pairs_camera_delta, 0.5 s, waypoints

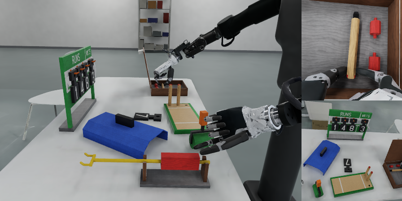R 62 -82 1198, -4 100 -6, -99 -5 -11, 12, tips -1 109 196, -2 156 203, -11 117 143, -31 122 144, -48 130 145. L 117 112 517, -83 55 -4, 1 7 100, 67, tips 26 86 198, 27 178 208, 31 119 145, 49 121 142, 66 128 140. Camera 370, 1 -93 -36

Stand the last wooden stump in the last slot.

R: position x=+2 y=-43 z=-17 grip=-10 thumb thumb_x=+0 thumb_y=+0 thumb_z=+0 index index_x=+0 index_y=+0 index_z=+0 ring ring_x=+0 ring_y=+0 ring_z=+0 | L: position x=+0 y=+0 z=+0 grip=+4 thumb thumb_x=+0 thumb_y=+0 thumb_z=+0 index index_x=+0 index_y=+0 index_z=+0
